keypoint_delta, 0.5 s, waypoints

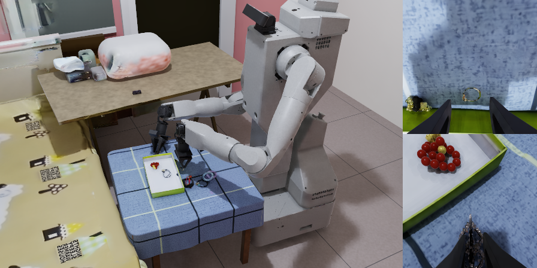R -238 1279 1713, -21 79 -58, -94 0 35, 18. L -93 1265 1584, -5 100 -1, 30 1 -95, 39. Camera 1299, 0 56 83, 100 0 0

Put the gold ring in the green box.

R499500501505500500497500503 L498508499500500493498501502
